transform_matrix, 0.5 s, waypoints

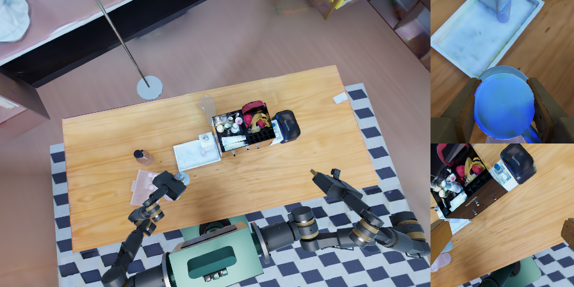R 182 -501 489, 58 -1 -82, -52 -77 -36, 72. L 389 68 177, 32 -48 -82, -82 -57 1, 29. Camera 227 -75 1475, 21 -7 -98, -31 -95 0
right matrix: 0.630 -0.520 0.576 0.182 -0.632 -0.775 -0.008 -0.501 0.450 -0.359 -0.817 0.489; gripper: 0.072
left matrix: 0.468 -0.825 0.317 0.389 -0.673 -0.565 -0.477 0.068 0.572 0.010 -0.820 0.177; gripper: 0.029

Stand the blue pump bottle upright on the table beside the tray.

right matrix: 0.631 -0.520 0.576 0.182 -0.632 -0.775 -0.008 -0.501 0.451 -0.359 -0.817 0.489
left matrix: 0.465 -0.826 0.318 0.388 -0.678 -0.564 -0.471 0.069 0.568 0.003 -0.823 0.163; gripper: 0.053
